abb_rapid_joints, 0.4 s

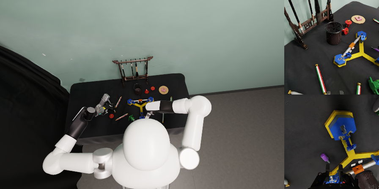R joints 107 20 -133 -102 4 16 39, 422 -48 63, 29 12 -95, 37 90 23, 20. L joints -29 78 43 -107 -59 32 -23, 449 256 152, 50 -50 -71, -71 -71 0, 20. Camera 0 -2 1267, 44 0 -90, -5 -100 -2
T_ROB_R: MoveAbsJ [106.5,19.7,-133.0,-101.7,3.8,15.9,39.2], vmax, fine, tool0;
T_ROB_R: g_MoveTo 20.2;
T_ROB_L: MoveAbsJ [-29.4,77.6,42.9,-107.0,-58.9,32.1,-23.2], vmax, fine, tool0;
T_ROB_L: g_MoveTo 20.1;

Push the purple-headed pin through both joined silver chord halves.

T_ROB_R: MoveAbsJ [107.7,19.0,-134.4,-105.2,-11.0,10.0,43.6], vmax, fine, tool0;
T_ROB_L: g_MoveTo 19.8;
